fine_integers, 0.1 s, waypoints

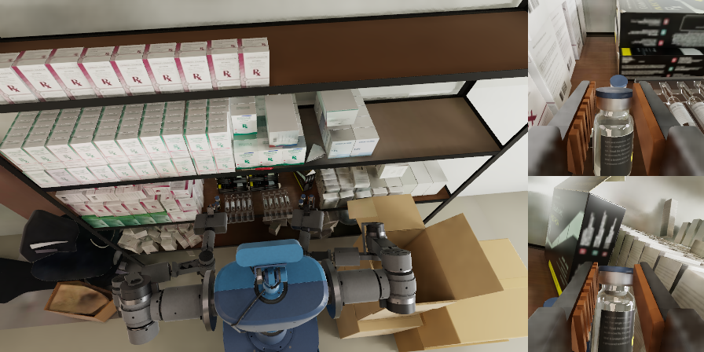R 457 -238 109, 95 -31 7, -31 -90 31, 19. L 460 223 110, 94 -2 -35, -2 -100 0, 19. Camera -175 25 1278, 56 -4 -83, -9 -100 -1
45739,-23773,10899,18837,29,19140,1880,45951,22343,10996,25710,-256,17772,1931

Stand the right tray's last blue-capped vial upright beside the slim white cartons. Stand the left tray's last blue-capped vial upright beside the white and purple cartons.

45500,-24246,10756,18160,-63,19818,1489,45630,23254,10855,25244,-413,18676,1435
